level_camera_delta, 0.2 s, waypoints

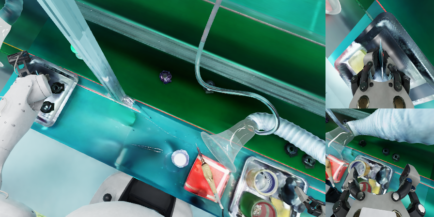R 476 734 -81, 0 61 79, 100 2 -2, 121. L -519 887 333, -40 79 47, 88 17 45, 11. Camera 907, 0 98 22, 100 0 0

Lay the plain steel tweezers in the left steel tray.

L501502503500500500489
